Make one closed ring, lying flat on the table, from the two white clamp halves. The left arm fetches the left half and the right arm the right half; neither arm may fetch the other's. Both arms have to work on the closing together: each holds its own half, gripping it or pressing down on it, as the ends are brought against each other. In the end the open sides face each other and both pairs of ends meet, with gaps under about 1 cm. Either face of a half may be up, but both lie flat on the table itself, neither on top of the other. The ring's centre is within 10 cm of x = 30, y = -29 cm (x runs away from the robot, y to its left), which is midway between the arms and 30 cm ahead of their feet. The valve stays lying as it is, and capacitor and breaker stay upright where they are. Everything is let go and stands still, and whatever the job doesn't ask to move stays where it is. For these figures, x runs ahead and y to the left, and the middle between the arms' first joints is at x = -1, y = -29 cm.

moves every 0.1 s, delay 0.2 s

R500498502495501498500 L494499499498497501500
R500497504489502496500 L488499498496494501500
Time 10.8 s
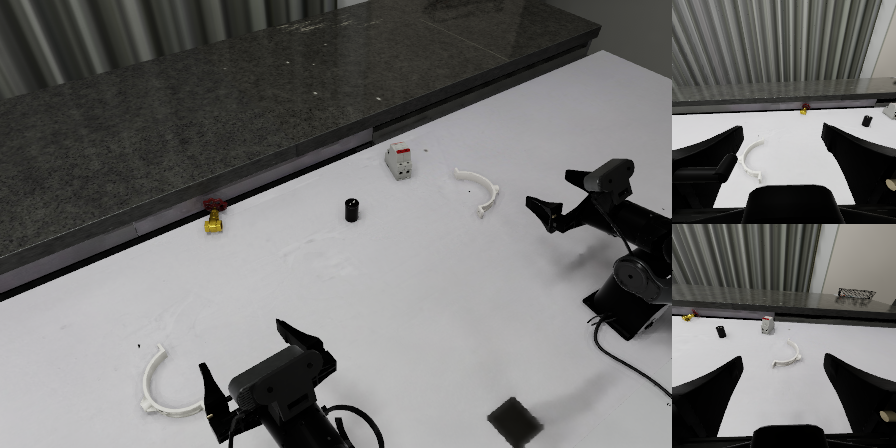C545 R596640417448520583582486555100 L474631328444509582583508556100

R499494508483503494500 L479498497493491502500
R498488512480505494500 L473494496491488504500
R497489516479506494500 L468491496490488505500
R496491519478507494500 L466487498490488506500
R495496522477507494500 L462486500489490505500
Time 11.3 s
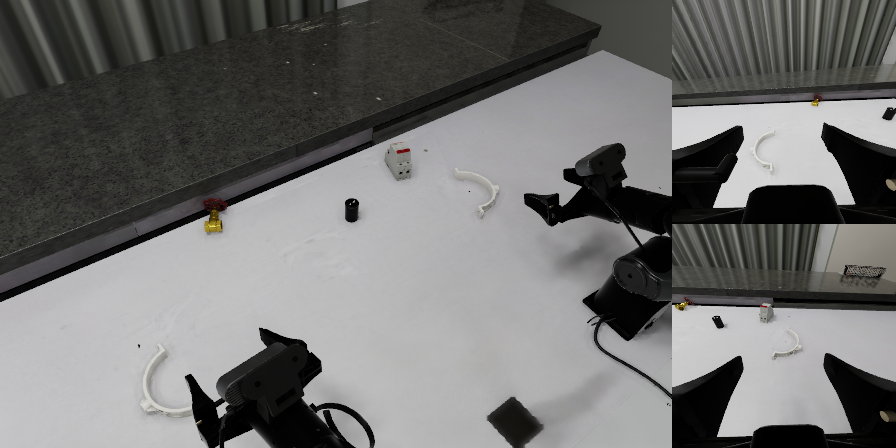C545 R595640420452540578582489556100 L468635327436519574576513563100

R495499524478508493500 L459487503489491504500
R495503526479508492500 L457495504490494501500
R495506526480508492500 L457501505491496499500
R497504520485506494500 L467498506495499499500
R498507519486506493500 L471503507498501496500
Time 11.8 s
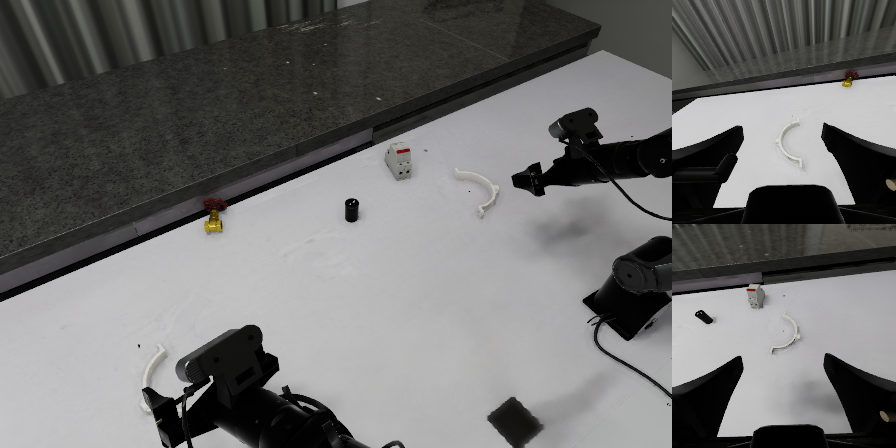C545 R592641429464567565587498550100 L454639326426535558567527569100

R499511521484507492500 L471510507499502493500
R500509519487506493500 L475507506500501494500
R500513520485507492500 L476511504501501493500
R501518523483508491500 L476517502502500490500
R503513517487507493500 L479510501503499493500
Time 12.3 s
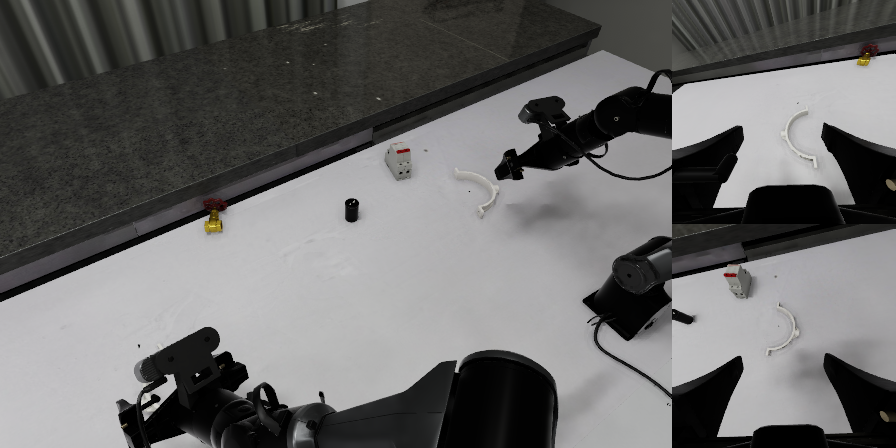C545 R589647438475583550590501544100 L445649327432549555571525566100

R505516516487507492500 L482509501504500493500
R505517514487507492500 L483510500504500493500
R506518514487507491500 L484510499504499493500
R508515510489506492500 L485506499504499495500
R509511507491505493500 L486502499504498497500
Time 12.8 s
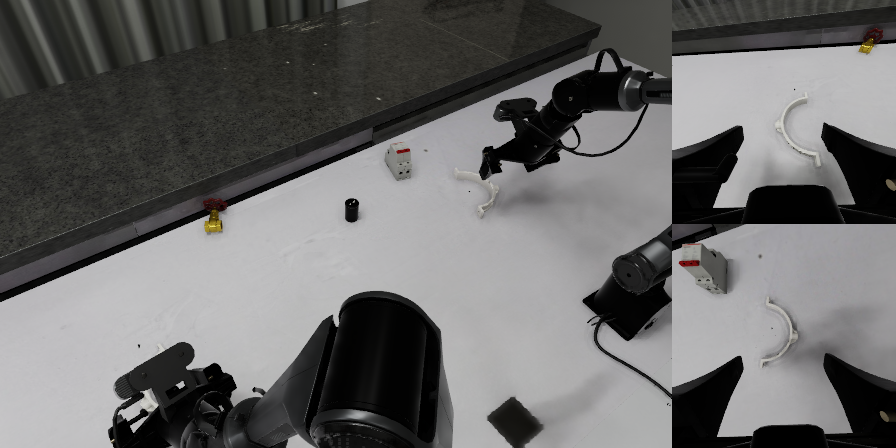C545 R587656446485592537593501536100 L441658327441558556575514564100

R510507504492504494500 L487499500504498498500
R511504502493503494500 L487497499504498500500
R511501500494503494500 L487496499503498500500
R511499498495503495500 L487495499502498501500
R511498498495503495500 L487495499502498501500
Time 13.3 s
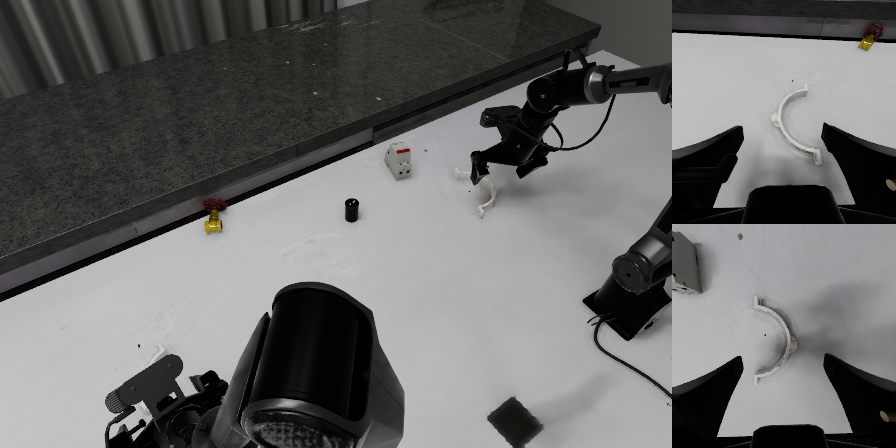C545 R586665452493596526595499531100 L441663326449562559577503564100

R511497498495502495500 L487495499502498501500
R512497498495502495500 L487495499502498501500
R512494496496502495500 L487493498502498502500
R512491494497502496500 L487491498501498503500
R512489493498501496500 L487490499501498504500
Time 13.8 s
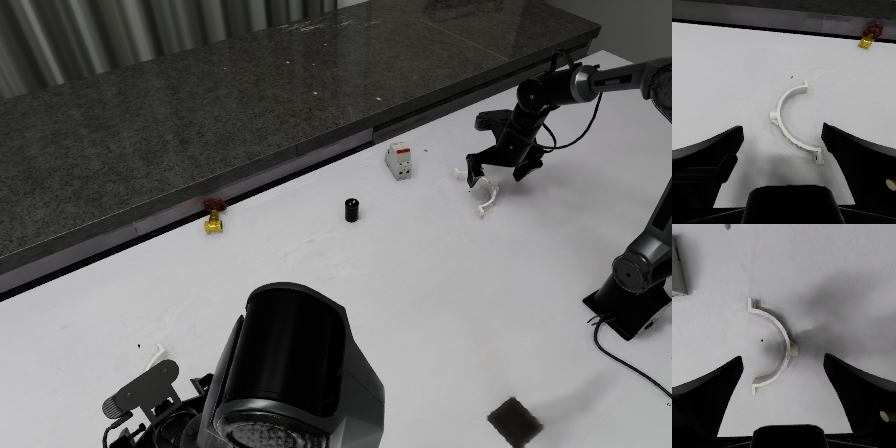C545 R586668453496598521596498529100 L441666326451563560577499564100

R512488493498501497500 L487490499501497504500
R512488493498501497500 L487490499501497504500
R512488493498501497500 L487490499501497504500
R510489494499500497500 L489491499501498504500
R507491495 L492493499500498503500
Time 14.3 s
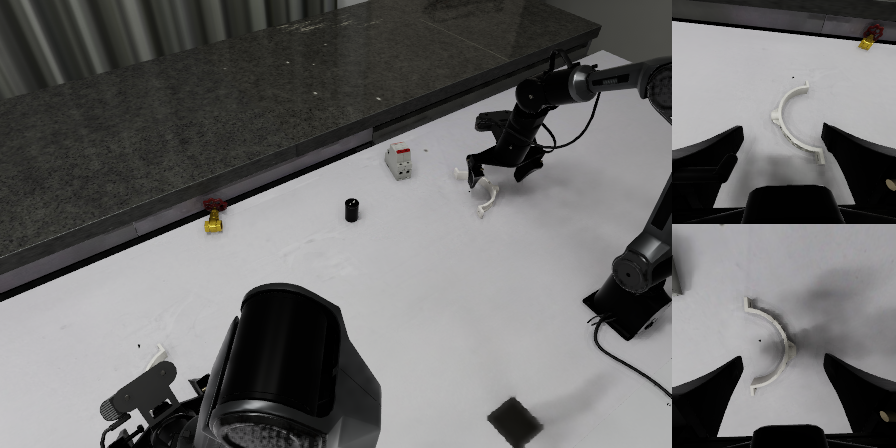C545 R586669453497598520596497528100 L440665326451563560577498564100

R504495497 L495495499
R502498498 L497497499
hold
hold
hold
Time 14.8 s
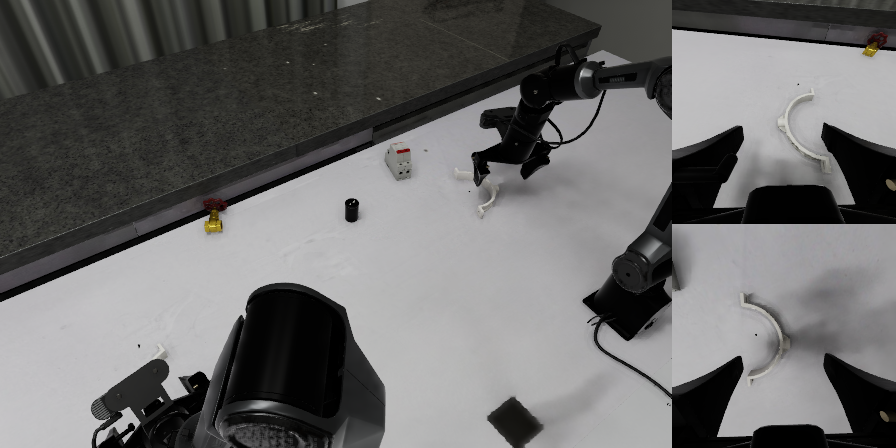C545 R588666452499598519596495528100 L437663326448561560575500566100

hold
hold
hold
R500505503495500499460 L495503506500501500460
R499510506491501498460 L489506511500501500460
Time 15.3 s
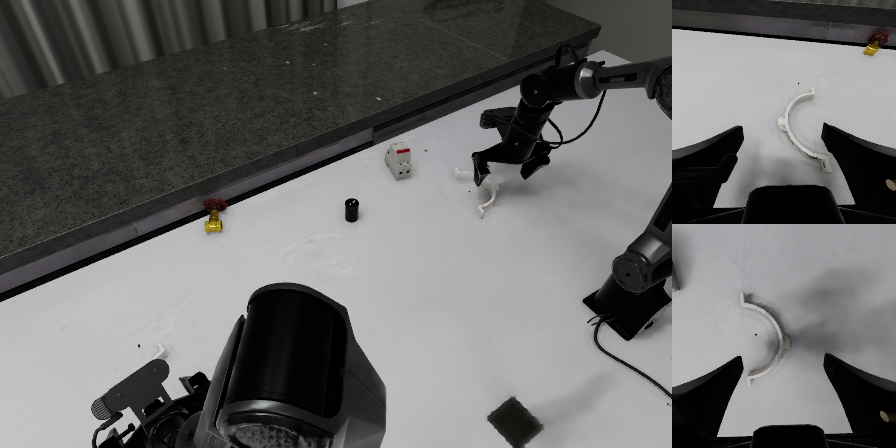C545 R588666452499598519596495528100 L437663326448561560575500566100

R499515506488501497460 L486510514500502499460
R498519503486500498477 L486513514500501499477
R498515500489500499489 L491511510500501499490
R498513499490500499500 L493510508
R498512498491500499500 L494509508
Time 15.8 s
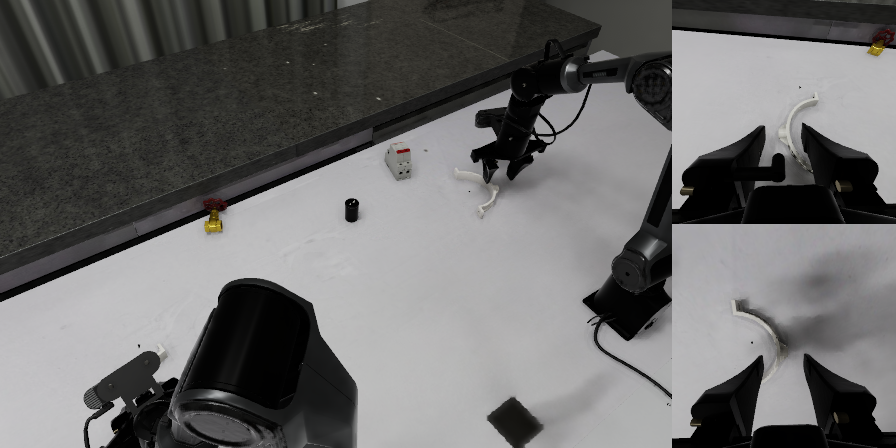C545 R589669456502599510596495527046 L433666330449562560576500565045

R499511496490500499500 L494508508
R499511495492500499500 L495506507
R499511495494500500500 L497505505
R499511495496500500500 L498504505
R499512495497500501500 L499504505
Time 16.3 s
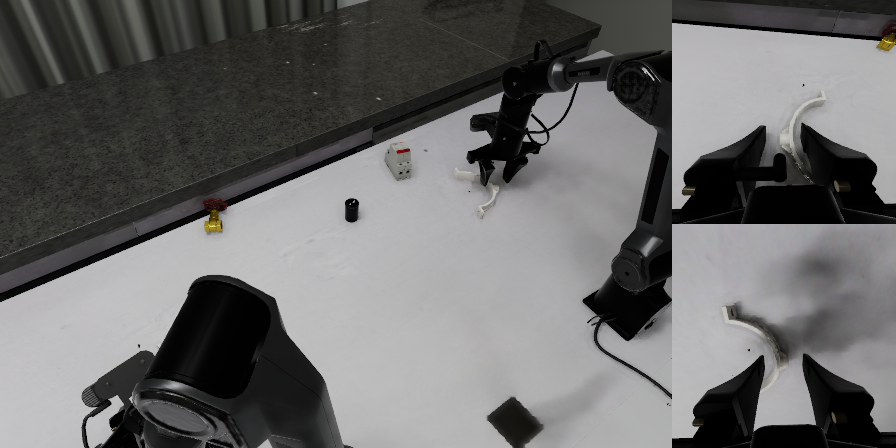C545 R588673458504600503596495528044 L430670332449563559576500565044

R498512496497500501500 L499504505
R498510495497500501500 L499502504
R498508494497500501500 L499500503
R498506494 L500498503
R499505494 L500498503
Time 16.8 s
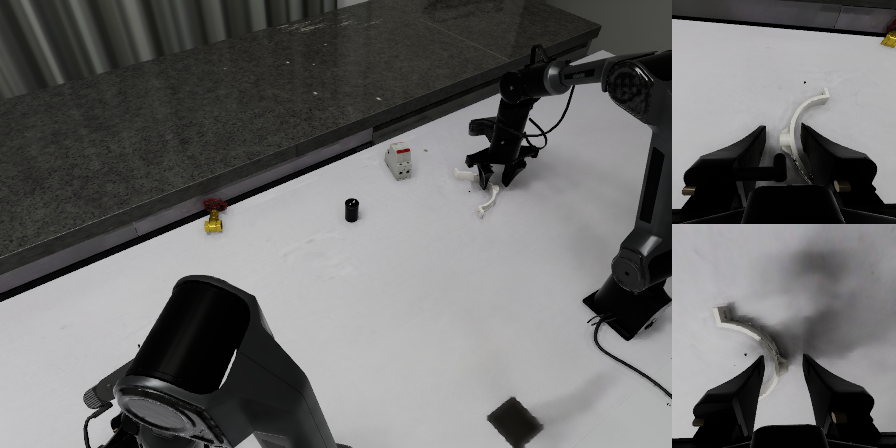C545 R588676458504600501596495528044 L430672332449563559576500565044

R499505494 L500498503
R499505494 L500498503
R499504494 L500498502
R499503496 L501499502
R500501498
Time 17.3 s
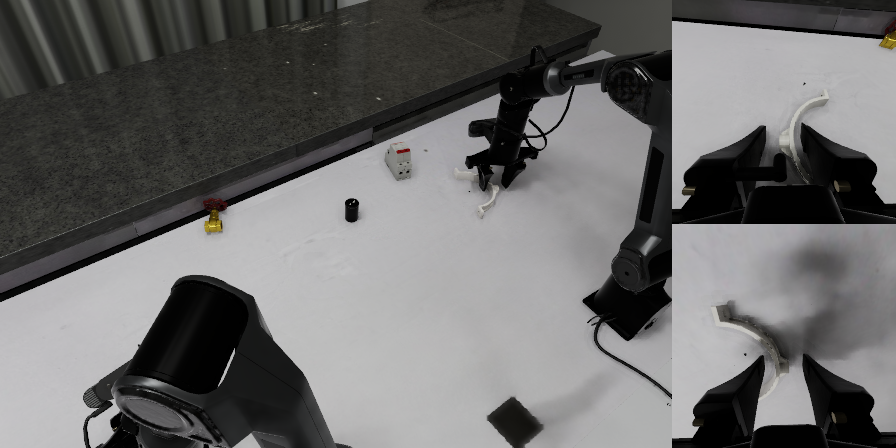C545 R588676457504600500596496528044 L430672333449562560576500565044

hold
hold
hold
R500500500500500500460 L501500500500501500460
R500500500500500500460 L501500500500501500460
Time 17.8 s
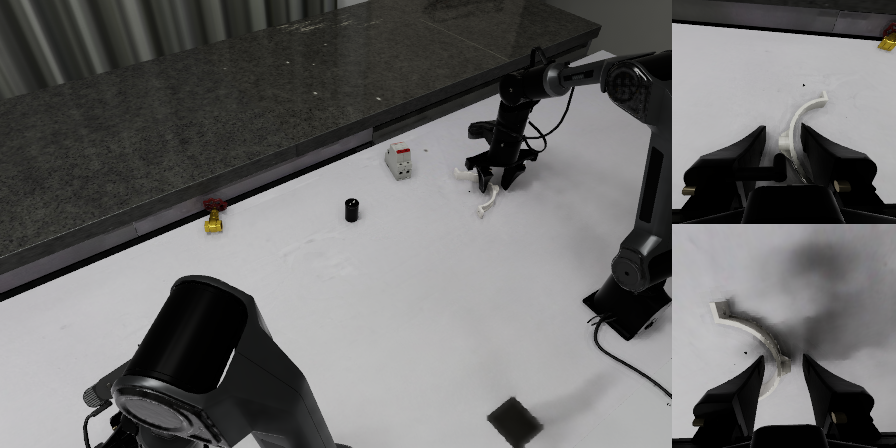C545 R588677456503600499596497528044 L430672333449561560576500565044

R500500500500500500470 L500500500500501500471
R500500500500500500483 L500502499500500499481
R500500500500500500484 L500501498500499499481
R500500500500500500484 L500501498500499500482
hold
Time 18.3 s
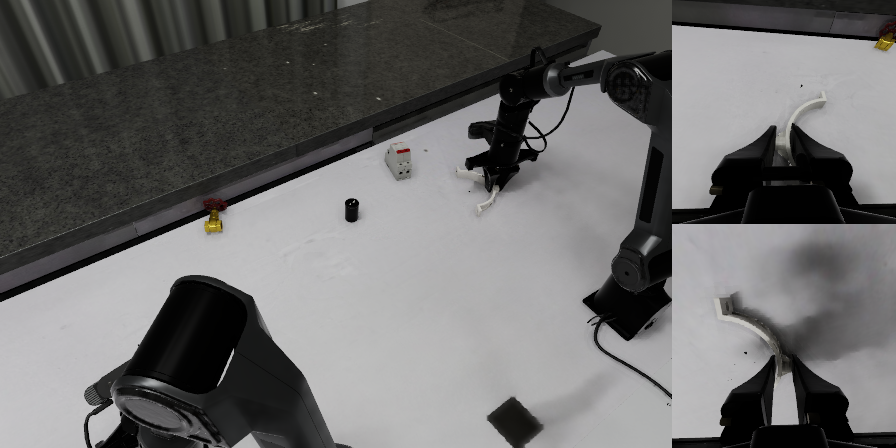C545 R588677456503600499596497528017 L430672333450561561577500563019

hold
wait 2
R495492495 L509491506500500499490
R490484490 L518482514
R483481484500498500490 L527481521500503499490
R478480477 L532484525501504499490
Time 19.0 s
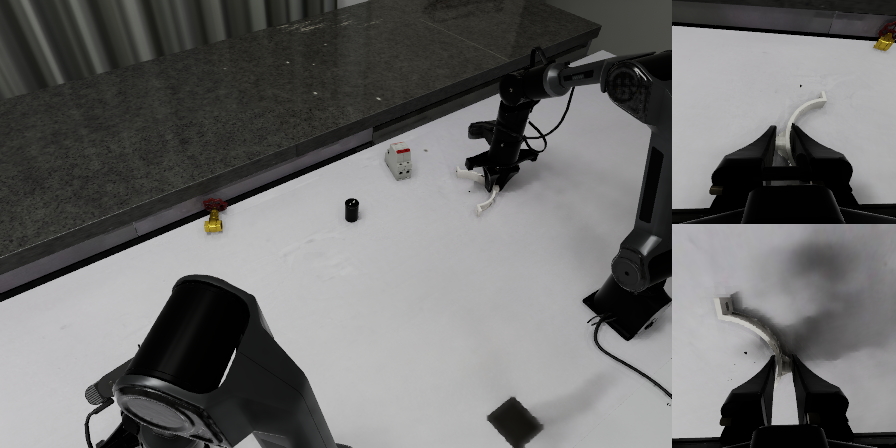C545 R588677456503600499596497528017 L430671334450561561577500563019

R476482474500497501490 L533487526501504499490
R476486472499497501490 L534490527501503499490
R476489471499497501490 L533492527501503498490
R476490471 L533493527500503499490
R476492471499498501490 L533494527500504499490
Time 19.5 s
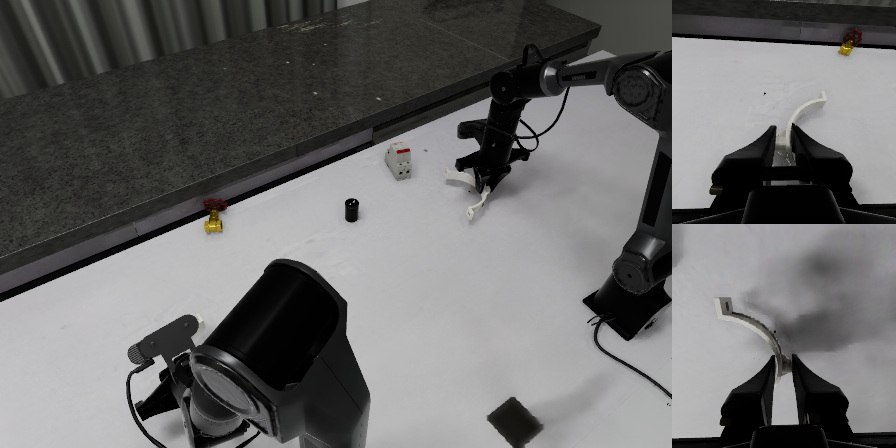C545 R580672450503600500595498532017 L443665344454561564581500558019

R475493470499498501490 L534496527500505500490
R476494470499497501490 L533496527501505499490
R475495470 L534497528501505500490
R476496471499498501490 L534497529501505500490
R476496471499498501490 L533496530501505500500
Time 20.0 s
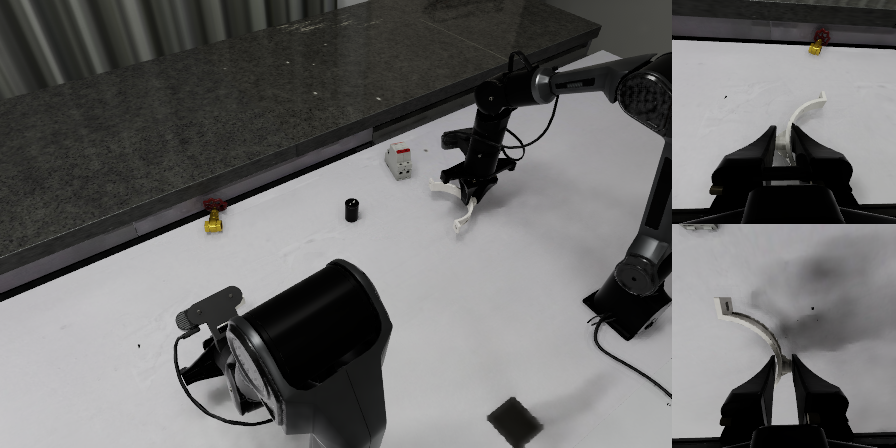C545 R569670438501600499593499537017 L458664356461562568585497552012

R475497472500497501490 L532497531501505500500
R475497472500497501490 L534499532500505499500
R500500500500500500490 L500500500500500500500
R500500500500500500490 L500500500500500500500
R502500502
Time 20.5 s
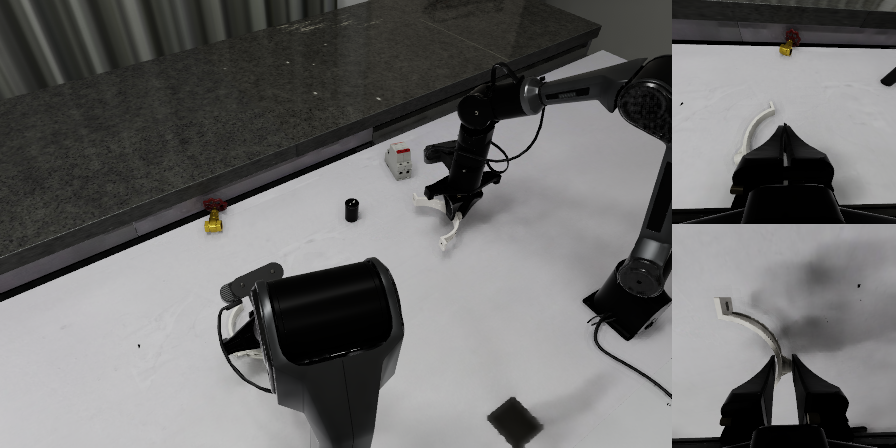C545 R560670427501600498591500541017 L471664366465562570588497547000

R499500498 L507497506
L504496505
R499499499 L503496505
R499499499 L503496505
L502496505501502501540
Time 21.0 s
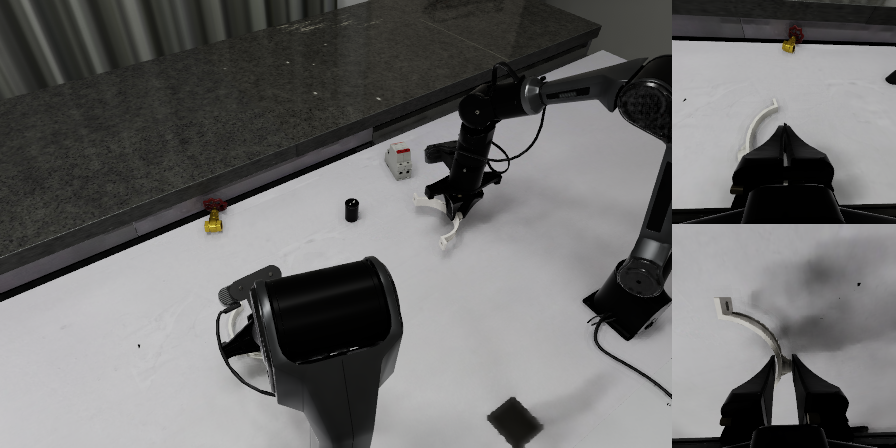C545 R561670428501600497592500540017 L470665365464563569588497548000

L502496504501502501540
L501497504501501501532
L501497503501501500513
L500498502
hold
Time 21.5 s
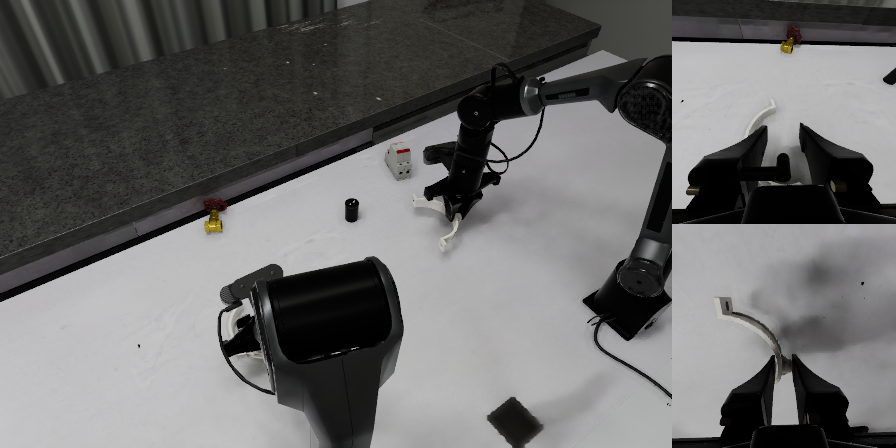C545 R560670427501600497591500541016 L470664365465562570588497547042

hold
hold
L495498494500494501500
L490497488500488501500
L484498480499482502500
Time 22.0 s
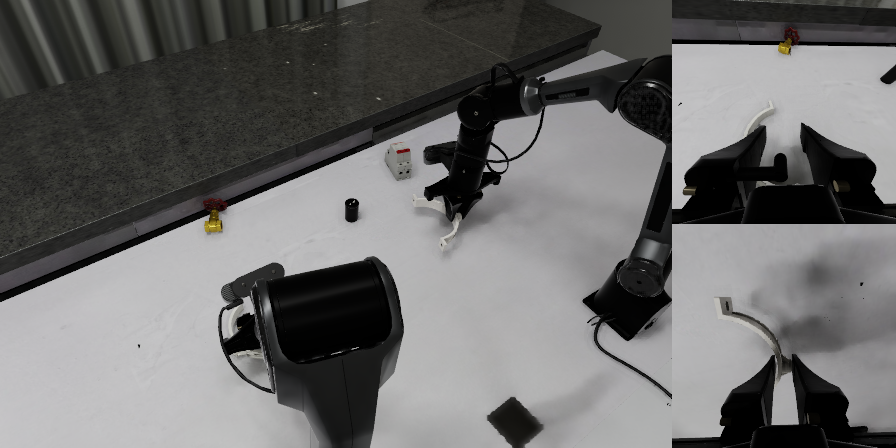C545 R560670427501600498591500541016 L471664366465562570588497547043

L482500474499479502500
L481507476498481503500
L482511481498485503500
L485514486497489502500
L491517490497494501500
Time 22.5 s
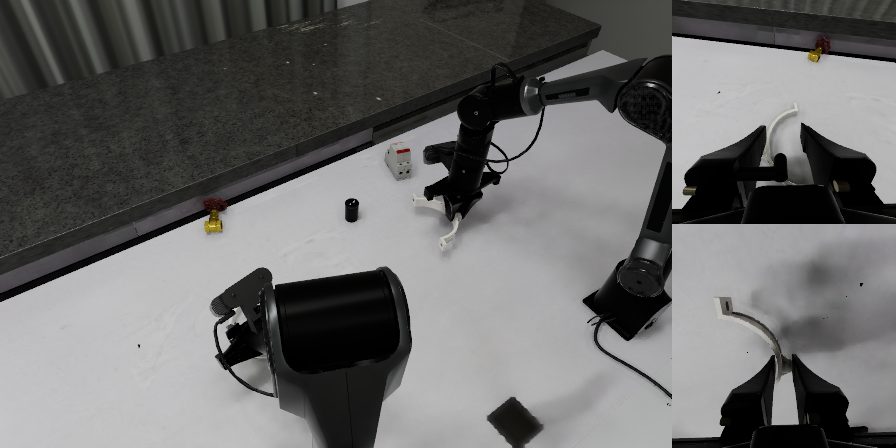C545 R560670427501600498591500541016 L464662360448560561575498566043

L495517493497497500500
L497516495
L498515495
L498515496
L498514495
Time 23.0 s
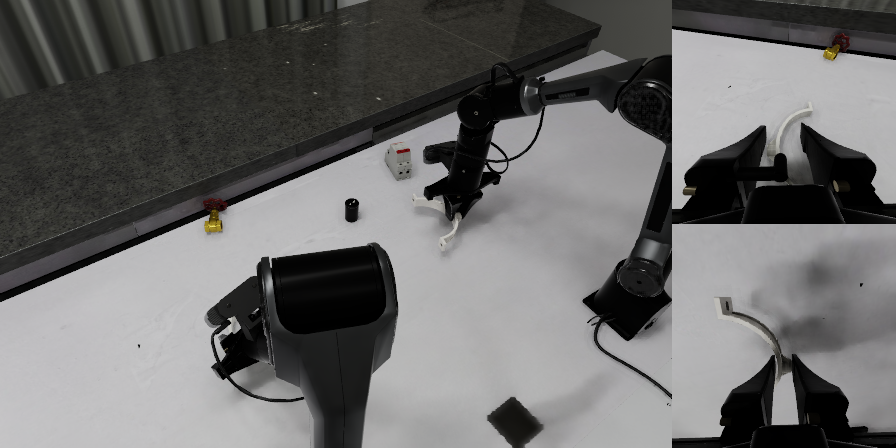C545 R560670427501600498591500541016 L461667359443560556570500571043

L499513495
L499510494
L499507494
L500506493
L500506493
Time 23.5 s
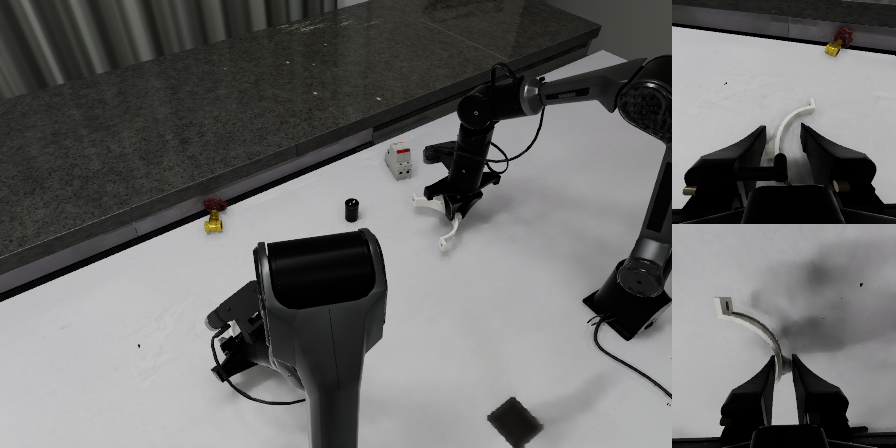C545 R560670427501600498591500541016 L461669360443560556570500571043

L500506493
L500506493
L500505495
L500503497
L500501498
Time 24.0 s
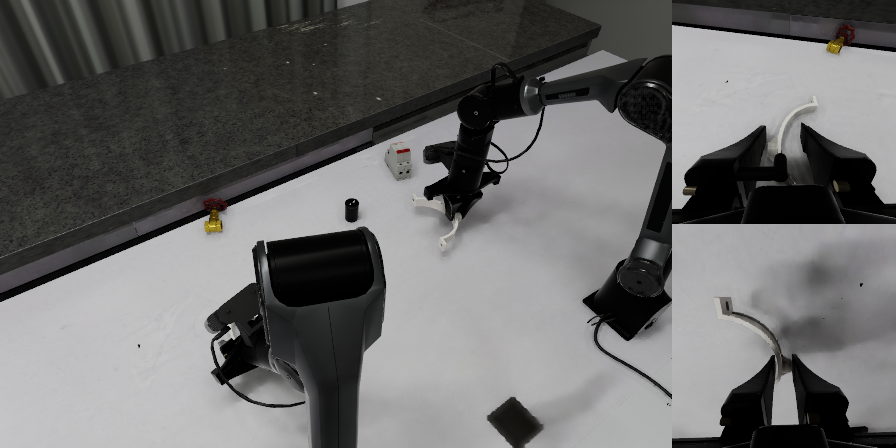C545 R560670427501600498591500541016 L460670359443560556570501571043

hold
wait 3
L499501497
L498502495500499500500
L497503493
L498503494
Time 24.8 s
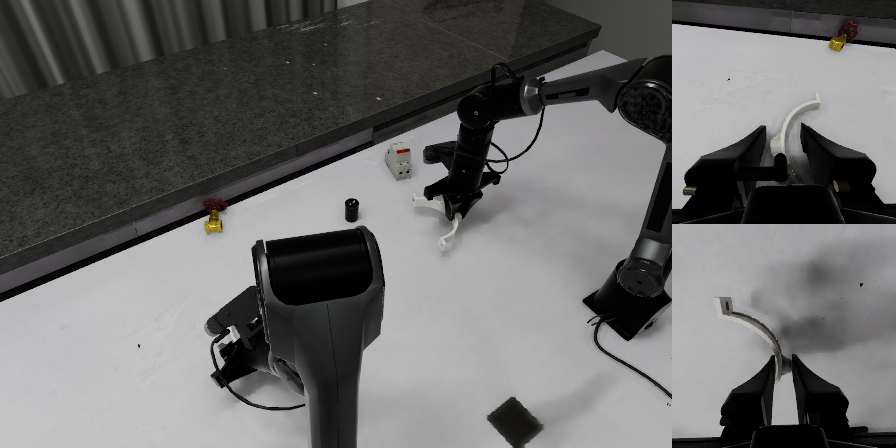C545 R560670427501600498591500541016 L460671358443561555570501571043

L499502497
hold
hold
hold
L500501499499499500460
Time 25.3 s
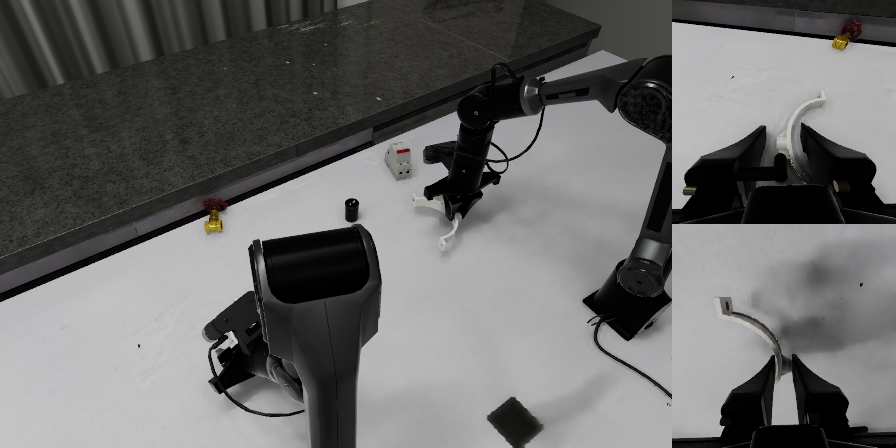C545 R560670427501600498591500541016 L460672356442561555570501572043

L500500500499499500460
L500500500499500500471
L500501500499500500481
L500501500499500500481
L500500500500500500481
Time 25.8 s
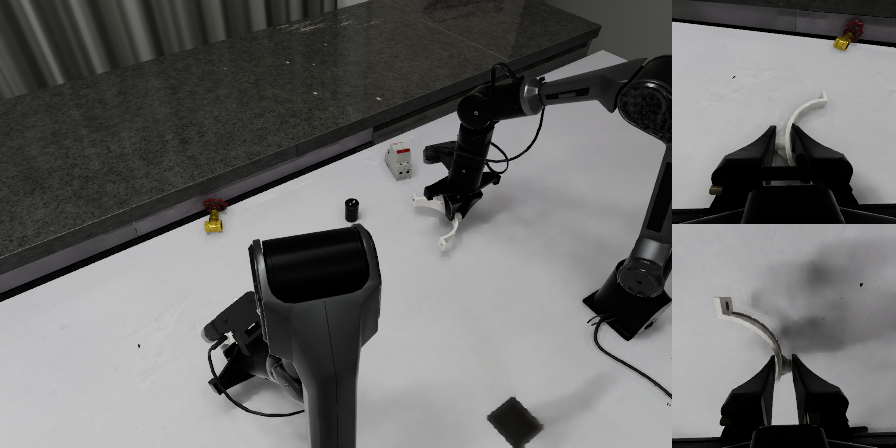C545 R560670427501600498591500541016 L459672356442561554569501572019

hold
hold
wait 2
R495498495 L507490506500502499490
R491496491 L513480512500504499490
R487495486500499500490 L523478521501507499490
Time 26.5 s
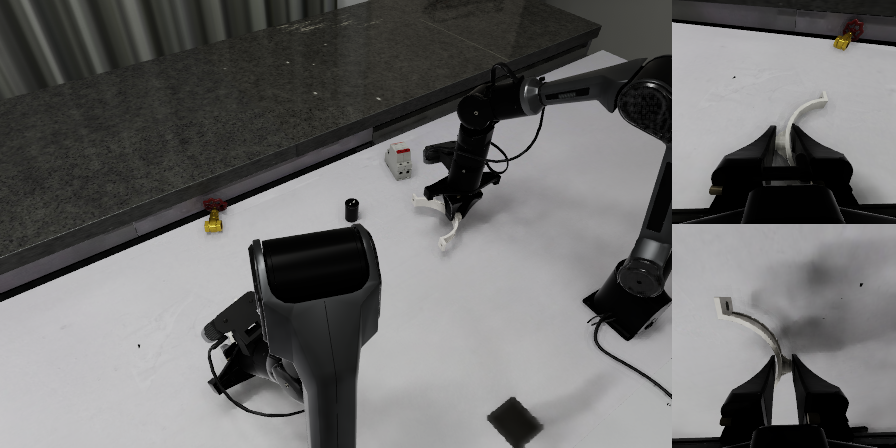C545 R560670427501600498591500541016 L460672356442561554569502572019

R485495482499498500490 L529480527502509499490
R486496482499498500490 L530484528502510499490
R485497480499498501490 L532488530502510499490
R483499478 L533490531502511499490
R483500478499498501490 L532492531502510499490
